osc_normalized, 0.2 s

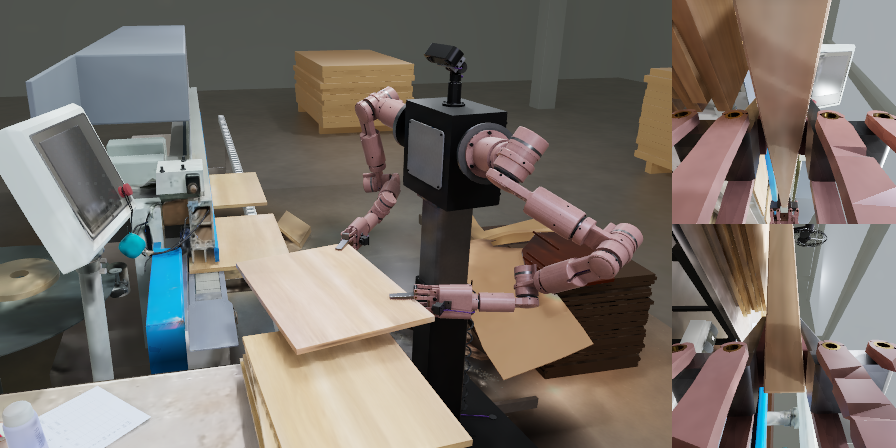R 316 9 185, 67 74 -2, 2 1 100, 15. L 297 361 185, 91 -41 -2, 2 0 100, 15. Camera 935 1679 923, -32 -88 -34, -94 34 0

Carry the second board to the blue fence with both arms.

[0.009, -0.066, 0.002, -0.003, -0.003, -0.011, 1.00, 0.028, -0.063, 0.001, -0.008, -0.002, -0.020, 1.00]
